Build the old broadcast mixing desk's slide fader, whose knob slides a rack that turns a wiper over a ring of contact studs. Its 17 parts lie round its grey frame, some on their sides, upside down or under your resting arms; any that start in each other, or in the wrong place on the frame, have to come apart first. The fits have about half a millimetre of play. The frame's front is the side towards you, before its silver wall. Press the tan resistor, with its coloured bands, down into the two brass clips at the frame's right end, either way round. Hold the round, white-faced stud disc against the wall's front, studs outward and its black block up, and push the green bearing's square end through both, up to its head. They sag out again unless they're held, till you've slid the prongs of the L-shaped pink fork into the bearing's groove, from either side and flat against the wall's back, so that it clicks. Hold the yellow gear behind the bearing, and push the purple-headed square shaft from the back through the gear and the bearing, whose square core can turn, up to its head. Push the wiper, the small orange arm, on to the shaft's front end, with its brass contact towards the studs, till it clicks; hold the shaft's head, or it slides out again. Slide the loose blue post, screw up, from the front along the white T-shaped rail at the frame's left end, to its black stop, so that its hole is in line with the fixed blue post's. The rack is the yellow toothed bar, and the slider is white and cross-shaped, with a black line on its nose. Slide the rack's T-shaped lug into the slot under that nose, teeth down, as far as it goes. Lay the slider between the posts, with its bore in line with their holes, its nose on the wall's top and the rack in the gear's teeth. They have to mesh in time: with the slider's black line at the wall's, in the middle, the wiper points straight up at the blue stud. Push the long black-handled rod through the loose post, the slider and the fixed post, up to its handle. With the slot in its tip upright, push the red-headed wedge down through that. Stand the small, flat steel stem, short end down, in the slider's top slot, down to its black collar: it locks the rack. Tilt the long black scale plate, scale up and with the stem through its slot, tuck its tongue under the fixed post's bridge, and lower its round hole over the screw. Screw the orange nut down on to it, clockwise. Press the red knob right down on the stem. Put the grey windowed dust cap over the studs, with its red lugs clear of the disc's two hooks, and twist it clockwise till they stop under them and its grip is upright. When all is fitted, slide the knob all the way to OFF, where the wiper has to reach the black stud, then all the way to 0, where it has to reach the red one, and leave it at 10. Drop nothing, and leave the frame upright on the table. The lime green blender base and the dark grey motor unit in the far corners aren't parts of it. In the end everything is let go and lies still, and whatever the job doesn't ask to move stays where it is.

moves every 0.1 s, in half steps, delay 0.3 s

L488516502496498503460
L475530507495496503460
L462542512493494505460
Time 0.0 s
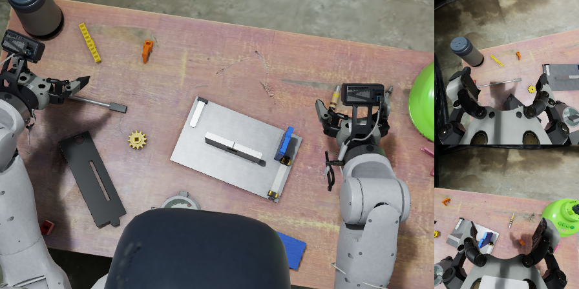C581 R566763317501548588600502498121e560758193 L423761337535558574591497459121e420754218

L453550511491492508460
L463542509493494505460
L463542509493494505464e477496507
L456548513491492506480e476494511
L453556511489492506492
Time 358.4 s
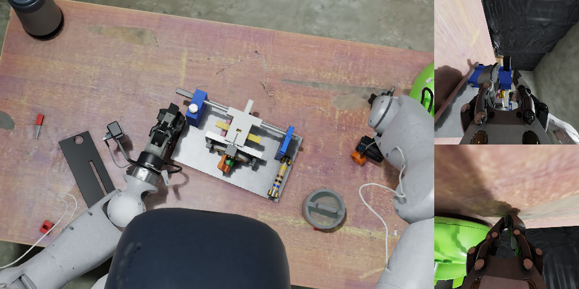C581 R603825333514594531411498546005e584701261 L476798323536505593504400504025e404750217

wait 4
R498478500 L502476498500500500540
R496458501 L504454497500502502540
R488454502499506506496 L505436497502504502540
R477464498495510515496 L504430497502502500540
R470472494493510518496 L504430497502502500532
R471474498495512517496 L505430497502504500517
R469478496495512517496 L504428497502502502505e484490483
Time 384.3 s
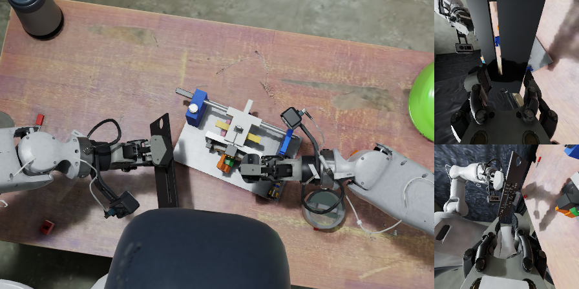C581 R508765278401505509506599512024e608703239 L479771287589545505456589489072e377678265

R470502492494498501500e500530488 L544466495506506470490
R479496498 L532476496504506479490e505534503
R489500498 L526482497503504483490e500536498
R495500497 L522480500503502483490
L522482498503502485490
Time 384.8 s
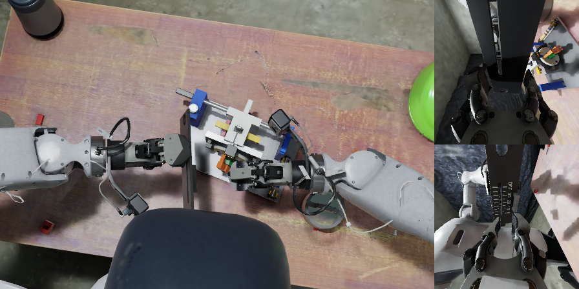C581 R502763275400502507502600498024e607707238 L490761287598518502482598497072e381686269

Re502514489 L518486498504502487490
Re504516487 L516488497502502489490e496528491
L510492498501502494490e489526484
L508490500501500494490
L510490500503500493490
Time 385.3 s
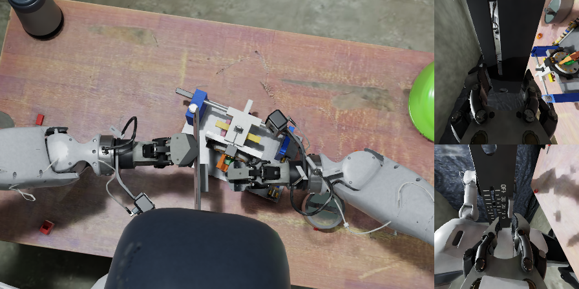C581 R502763275400502507502600498024e607708237 L495757286600507500494600499072e382691269

L512488498502502491490
L510490498502502491490e496524491
L506494499e494522489
Re500510492
Re500510492
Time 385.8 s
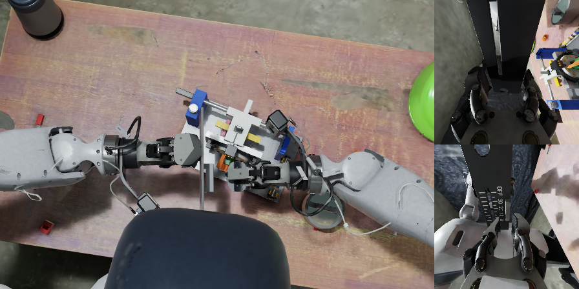C581 R502763275400502507502600498024e608709237 L497755286600501500499600501072e382695268

hold
hold
hold
R486502501498500502500
R473502499
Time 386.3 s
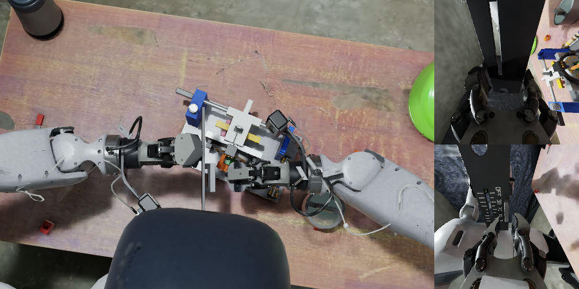C581 R502763275400502507502600498024e607710236 L497754286600500500500600501072e381697267

R476500501501500504500
R480498500
R482502502
R482500500e495516497
R488500500e497514495
R488498500
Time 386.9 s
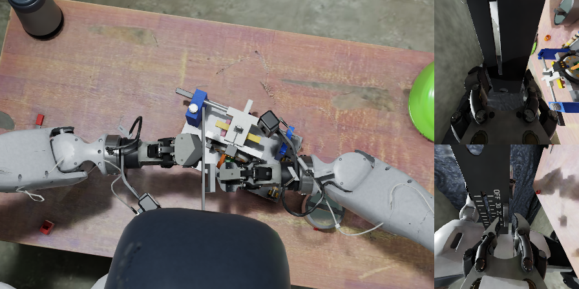C581 R497764275400500507500600498024e606712237 L497754286600500500500600501072e381697267

R486500501
R484498499
R488498500
R492498502
R496500501
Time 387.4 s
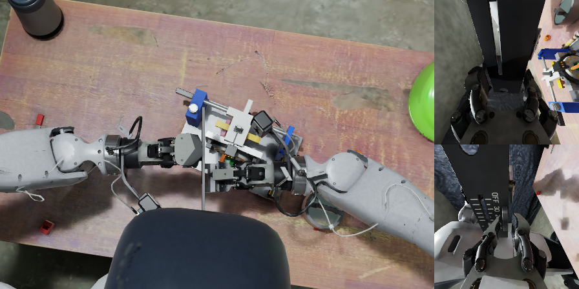C581 R494764275400500507500600498024e605714237 L497754286600500500500600501072e381697267

R498500500500500500477
R498500500500500500477
R498500500500500500489
R498500500498500500491 L502500500500500500460
R498500500498500500491 L502500500500500500460
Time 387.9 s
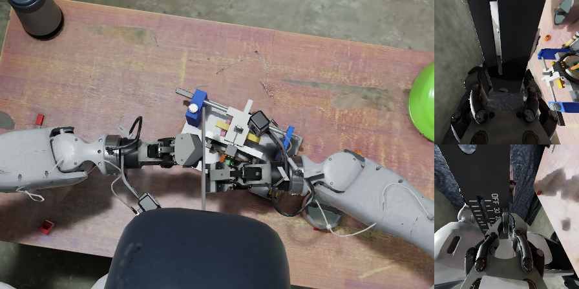C581 R493763275400500507500600498010e604714238 L497754286600500500500600501070e381697267

R498500500500500500491 L502500500500500500460
hold
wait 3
L502500500500500500514
L502500500500500500508
L502500498500500500506
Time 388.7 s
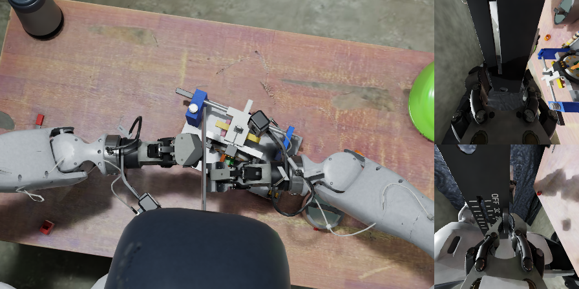C581 R493763275400500507500600498011e604714238 L497754287600500500500600501070e381697267

hold
hold
L496502501
L482502502
L471502500
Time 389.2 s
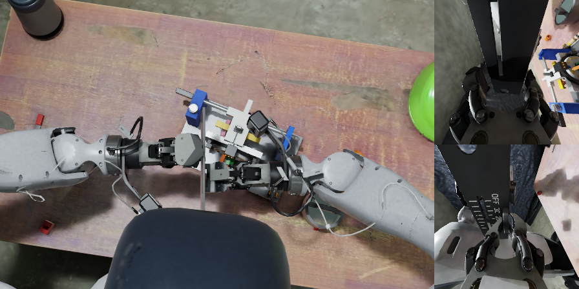C581 R492763275400500507500600498011e604714238 L498754286600499500501600501078e381697267

L478504502
L480502502e481510477
L478502502e478512474
L478504504
L482504502
L486502503
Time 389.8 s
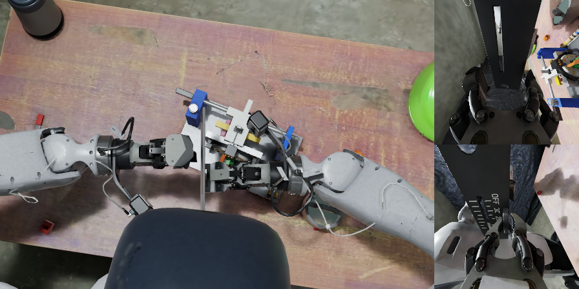C581 R492763275400500507500600498011e604714238 L492754286600499500501600501078e378697263

L486502503
L484502501e488508480
L484504501e485510476
L488504502
L494504501
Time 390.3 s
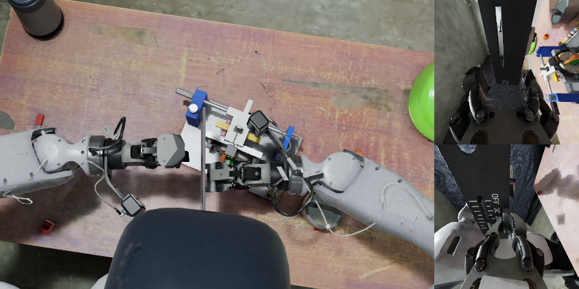C581 R493763275400500507500600498011e604714238 L489754286600499499501600501078e375698261

L496504503
L496502503
hold
hold
hold
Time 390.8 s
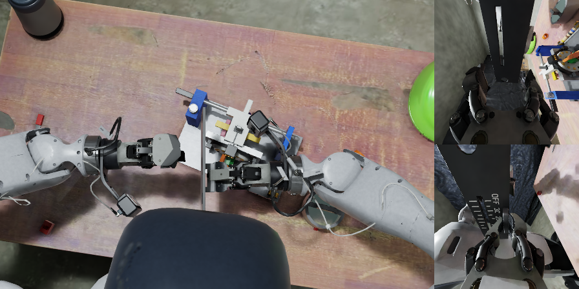C581 R493763275400500507500600498011e604713238 L488754286600499500501600501078e374699258

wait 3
R504504507507494493491
R507508517511490484491
R507508527518488478491
R508508529522484475491
R508510531522484475491
R508510531522484475491
R508510529521484473491
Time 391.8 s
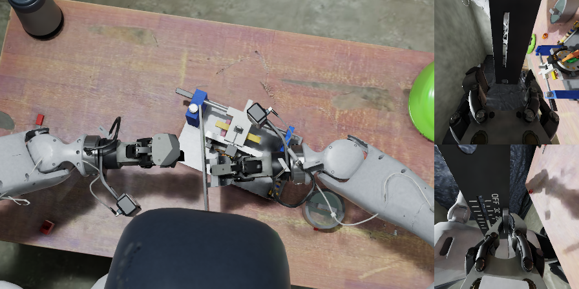C581 R495766278401512500512599507011e604710241 L487754286600500500500600501078e374699258

R508508531521484473491
R508508531521484473491
R508510531521484473491e482484522
R508510529522482475491e482484522
R507506533522484477491
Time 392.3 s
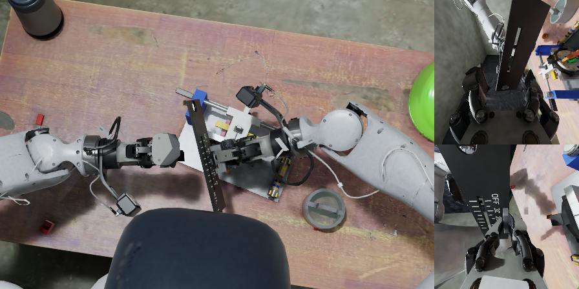C581 R499770285407537491533590529011e600703248 L487754286600500500500600501078e374699258

R507508533522484475491
R508510531521484473491
R508510529521484473491
R508508529521484473491
R508510529521484473491
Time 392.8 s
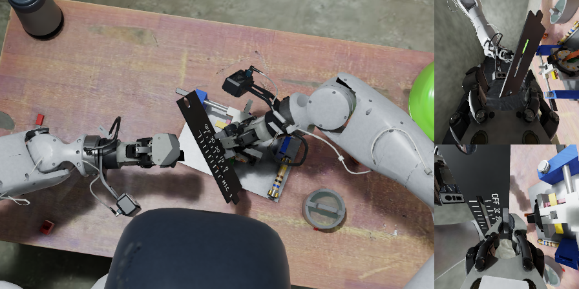C581 R503775294422562487548571553011e595697254 L487754286600500500500600501078e374699258

R508510531521482473491
R508510531521482473491
R508510531521484473491e473488518
R508510529521484473491e473490516
R504508530520484476491
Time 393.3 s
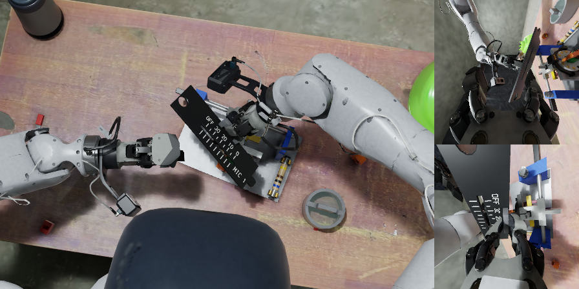C581 R508778303442581491553546572011e588691260 L487754286600500500500600501078e374699258

R506508529520484476491
R508510529522484475491
R508510529521484473491
R505510527519484474491
R501504516511490486491
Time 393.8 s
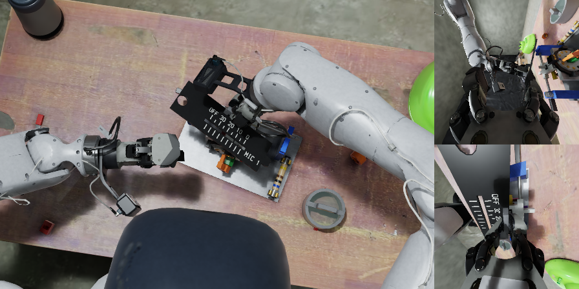C581 R512781312464593501549518585011e581687264 L487754286600500500500600501078e374699258

R503506514510492488491
R505510517513490485491
R501510514511490486491
R500504508507494493491
R499506504
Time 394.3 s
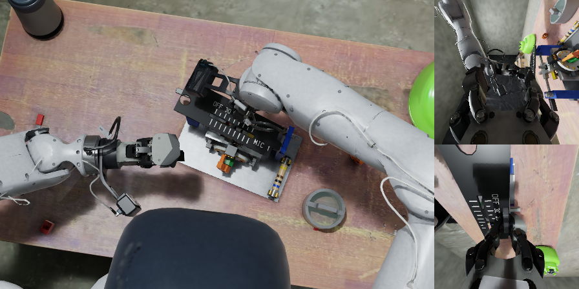C581 R514782317478597509542501591011e576685266 L487754286600500500500600501078e374699258

R499512504
R498516502
R498518498
R498512498
R498506498
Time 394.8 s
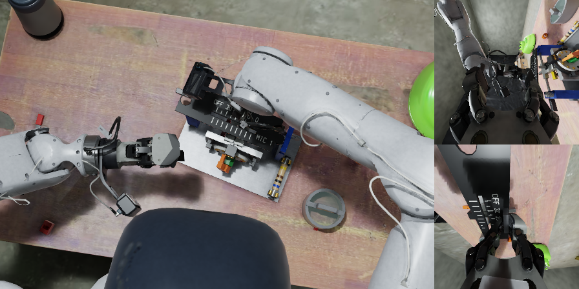C581 R515785319482597513539495592011e573685267 L487754286600500500500600501078e374699258

hold
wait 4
R500508500500500498491
R500514500
R500518500502500498491
R500518500
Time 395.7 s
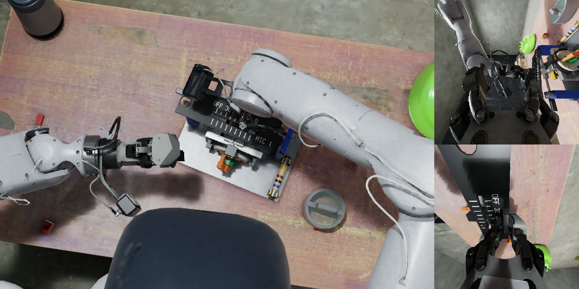C581 R514787319482598513539495592011e572686268 L487754286600500500500600501078e374699258

R500518498500500498491
R500516500
R500510500
R500504498
hold
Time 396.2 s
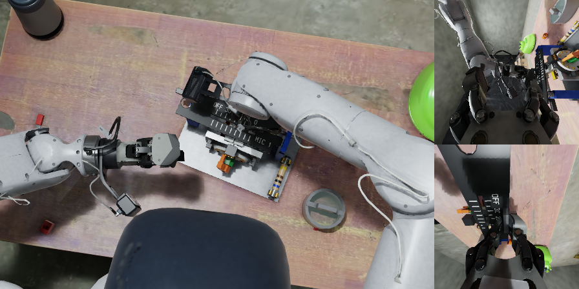C581 R514791319484598513539494592011e571688268 L487754286600500500500600501078e374699258

R502500498
R505500497
R509498496
R510498498
R510498498
R514498497
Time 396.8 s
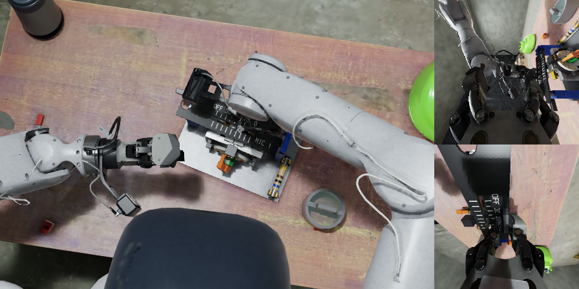C581 R515792318484598513539494592011e571688268 L487754286600500500500600501078e374699258

R512500498
R512502498
R510502498
R510502498
R510502498
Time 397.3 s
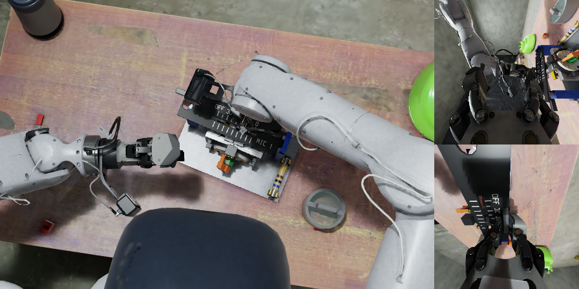C581 R515791318483598514539494592011e572688268 L487754286600500500500600501078e374699258

R510502498
R508502500
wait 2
R500498500
R504500499
R505500497
R505500497
R504500499
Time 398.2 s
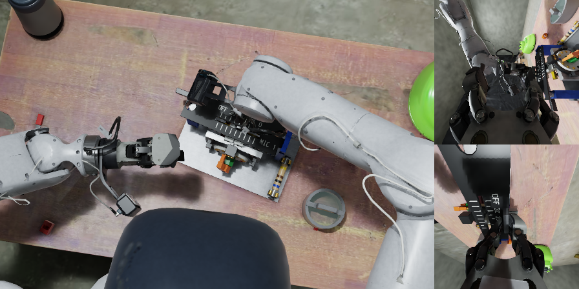C581 R517791318484598513539494592011e573688267 L487754286600500500500600501078e374699258

hold
hold
hold
R498498500502500500491
hold
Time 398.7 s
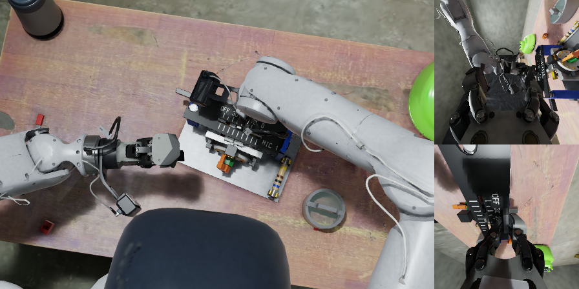C581 R518792317484598513539494592011e574688267 L487754286600500500500600501078e374699258

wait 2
R498502500500500498491
R498504500499500496491
R498506500499500494491
R500506500
R500506500497500496491
